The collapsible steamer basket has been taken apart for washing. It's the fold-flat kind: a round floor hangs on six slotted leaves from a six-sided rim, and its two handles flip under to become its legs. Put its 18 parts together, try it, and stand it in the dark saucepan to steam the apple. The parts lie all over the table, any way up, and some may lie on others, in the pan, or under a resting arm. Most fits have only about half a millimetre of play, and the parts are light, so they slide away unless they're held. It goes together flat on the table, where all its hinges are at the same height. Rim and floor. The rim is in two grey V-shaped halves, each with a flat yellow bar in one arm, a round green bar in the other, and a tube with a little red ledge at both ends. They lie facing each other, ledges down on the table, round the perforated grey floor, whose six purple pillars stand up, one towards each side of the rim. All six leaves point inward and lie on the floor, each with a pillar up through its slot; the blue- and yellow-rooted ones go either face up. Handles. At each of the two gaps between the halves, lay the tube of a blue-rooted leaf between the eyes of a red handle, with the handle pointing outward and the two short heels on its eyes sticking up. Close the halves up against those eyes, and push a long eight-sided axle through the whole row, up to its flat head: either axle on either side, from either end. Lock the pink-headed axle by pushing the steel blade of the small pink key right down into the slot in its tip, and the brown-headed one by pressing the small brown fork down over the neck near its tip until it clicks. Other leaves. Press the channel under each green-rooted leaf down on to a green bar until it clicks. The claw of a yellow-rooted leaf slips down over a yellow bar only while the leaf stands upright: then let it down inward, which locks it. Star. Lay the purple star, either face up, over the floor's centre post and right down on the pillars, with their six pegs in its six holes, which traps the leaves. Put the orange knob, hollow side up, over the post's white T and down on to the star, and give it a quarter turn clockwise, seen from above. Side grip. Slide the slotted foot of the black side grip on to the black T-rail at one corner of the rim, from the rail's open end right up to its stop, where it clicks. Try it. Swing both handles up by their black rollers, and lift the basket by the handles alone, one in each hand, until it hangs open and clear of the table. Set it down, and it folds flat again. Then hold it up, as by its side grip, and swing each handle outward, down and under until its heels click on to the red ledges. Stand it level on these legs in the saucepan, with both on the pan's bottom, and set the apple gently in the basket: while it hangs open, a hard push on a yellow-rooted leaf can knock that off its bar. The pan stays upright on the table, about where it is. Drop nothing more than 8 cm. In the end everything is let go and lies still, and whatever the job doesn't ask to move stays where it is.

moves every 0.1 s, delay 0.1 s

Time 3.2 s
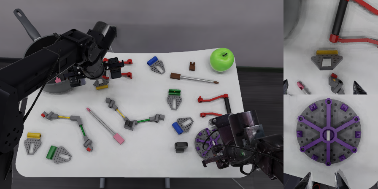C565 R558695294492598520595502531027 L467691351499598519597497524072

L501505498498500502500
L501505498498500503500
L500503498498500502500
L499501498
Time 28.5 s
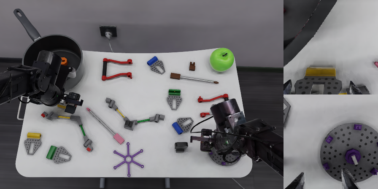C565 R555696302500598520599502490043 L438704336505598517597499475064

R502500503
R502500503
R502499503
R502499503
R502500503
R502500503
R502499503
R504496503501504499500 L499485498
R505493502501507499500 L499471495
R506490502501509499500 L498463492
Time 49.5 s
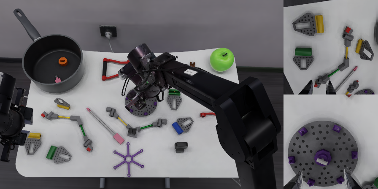C565 R505699340487598515577500564066 L426675306504598521513478597015

R525492504500522499506
R525493503500522500500
R525494502501522499500
R524494502501522499500
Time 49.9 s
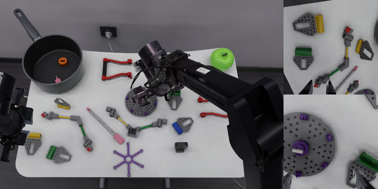C565 R514697341491598517591501541072 L426675306504598521513478597015

R524495502501522500500
R523497501501521500500
R520498502502519499500
R516497502503515499500
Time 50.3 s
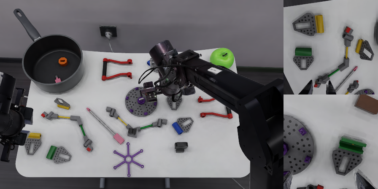C565 R521696341496598518598501518072 L426675306504598521513478597015

R513499502503512500500
R511500503502510500500
R510501503502509500500
R510501502502508499500
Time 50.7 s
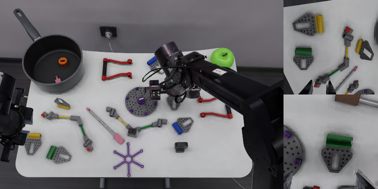C565 R525697341498598519600501505072 L426675306504598521513478597015

R510501502502508499500
R509500502502507499500
R507499502502505499500
R505498503502503499500
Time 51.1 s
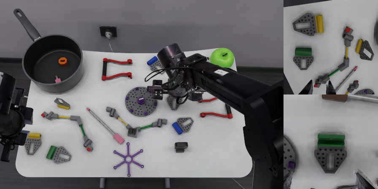C565 R527698340500598519600501498072 L426675306504598521513478597015

R503498503
R503498503
R503498503
R504498502
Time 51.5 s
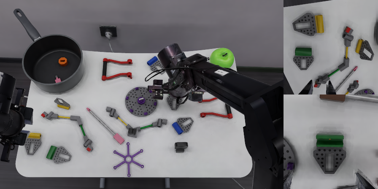C565 R527698340500598519600501497072 L426675306504598521513478597015

R504497502
R504498502
R503497502
R503497503
R503497503
R503498502
R503497502
R503497503
R503498502
R503497502
R503497503
R503498503
R503498502
R503497502
R503497503
R503498502
R503497502
R503497503
R503498502
R505507505
R506515508
R507519508502502498500
R506515506
R504511506
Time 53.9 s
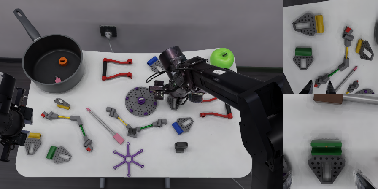C565 R528704342500598520600501496072 L426675306504598521513478597015

R504509505
R504509504
R504509503
R504507503
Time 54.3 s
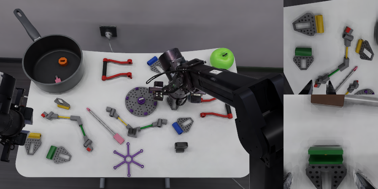C565 R528707343500598521600501495072 L426675306504598521513478597015

R504507503
R504507504
R504506503
R504503502
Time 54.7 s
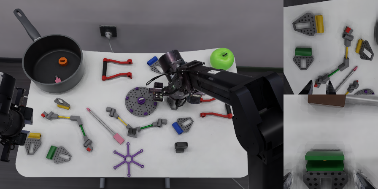C565 R528709344500598520600501495072 L426675306504598521513478597015

R503501502
R504501502
R504501501
R504500501501500499460
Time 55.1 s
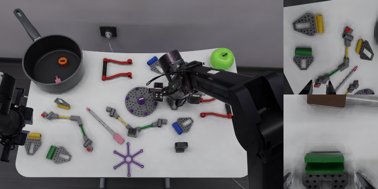C565 R528709344500598521600501495072 L426675306504598521513478597015

R503500502501500499460
R503500502501500499460
R503500502501500499460
R503500502501500499460
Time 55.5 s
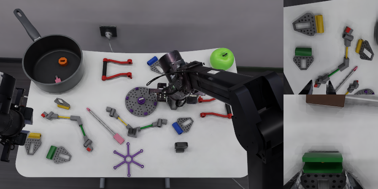C565 R528710344500598521600501495051 L426675306504598521513478597015

R503500502501500499460
R503500502
R502500501
hold
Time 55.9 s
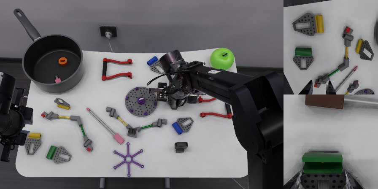C565 R529710344500598521600501496051 L426675306504598521513478597015

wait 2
R501492500
R501485500
R506475495500503500490
R510468493501505500490
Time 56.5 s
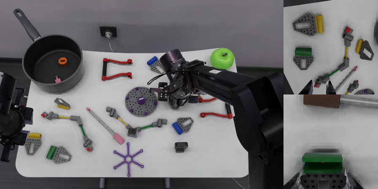C565 R529706344501598521600500495051 L426675306504598521513478597015

R519473484500510500490
R526481477499513500490
R527486476499513500490
R525491476500514500490
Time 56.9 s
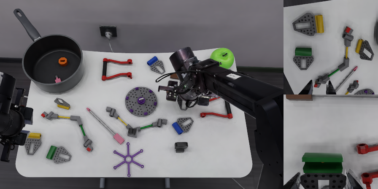C565 R538697337504598521598500482051 L426675306504598521513478597015

R525495474500514501490
R524497475500514501490
R523501477501514501490
R522505475501514501490
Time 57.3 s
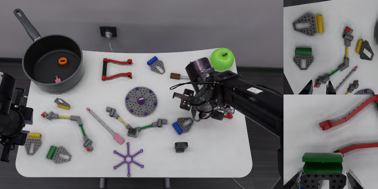C565 R547696327507598520594500466051 L426675306504598521513478597015

R521507475501514501490
R517511480501512500490
R513514485502509500490
R510515488501507500490
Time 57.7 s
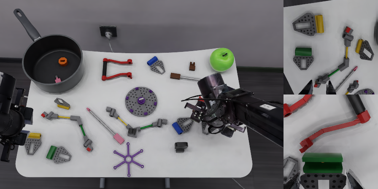C565 R555701317510598518588499453051 L426675306504598521513478597015

R508511492501506501490
R506508494502505501490
R504505496501504500490
R501505499
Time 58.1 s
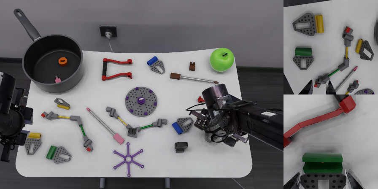C565 R557705314511598518586500449051 L426675306504598521513478597015

R500507501
R500509500
R500508500
R500508501
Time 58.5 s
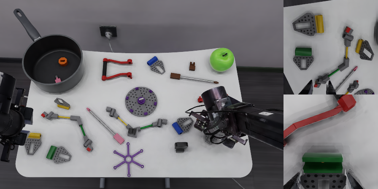C565 R557707314511598518585500448051 L426675306504598521513478597015

R500508500
R501505500
R500501500
hold
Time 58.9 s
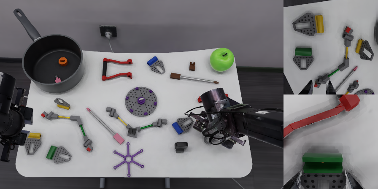C565 R557709315511598519585500448051 L426675306504598521513478597015

hold
R501500499500500500515
R501500499500500500515
R500500500500500500512
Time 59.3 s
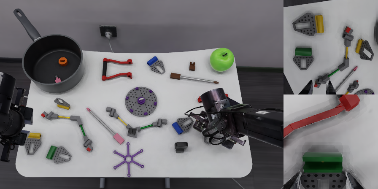C565 R557709314511598518585500448062 L426675306504598521513478597015

hold
hold
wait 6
R500493498
R499486497
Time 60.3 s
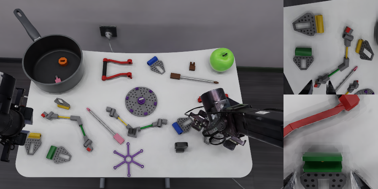C565 R557709314511598519585501448064 L426675306504598521513478597015

R491481501498504502500
R485480505497508504500
R476481507495514507508
R471484506493517508508
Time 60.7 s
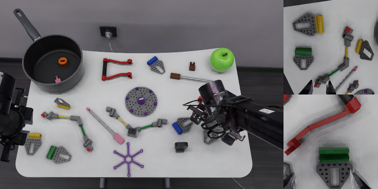C565 R552700318508598517580504440067 L426675306504598521513478597015

R480492501493512506505
R482496498493511505500
R482496499493512504500
R480495501494512505500
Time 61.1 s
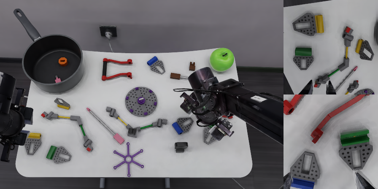C565 R544697320504599510570504429071 L426675306504598521513478597015

R486497498495508504500
R489501497495507502500
R490502498495507502500
R490503498496506502500
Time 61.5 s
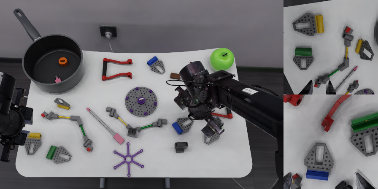C565 R540696321502600505562503422071 L426675306504598521513478597015

R490502497496505502500
R491502497496505502500
R491502498496505502500
R491502498496505502500
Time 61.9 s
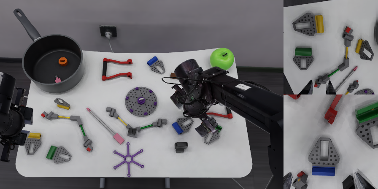C565 R536697321500600502558502418071 L426675306504598521513478597015

R494502497497504501500
R497502496498502501500
R498501496
R499501497
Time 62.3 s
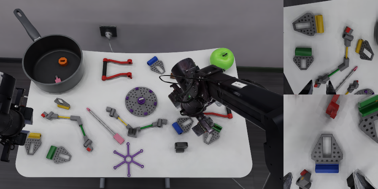C565 R535697322500600501555501417071 L426675306504598521513478597015

R499501497
R499501497
R499501497
R499501497
R499501497
R500501497
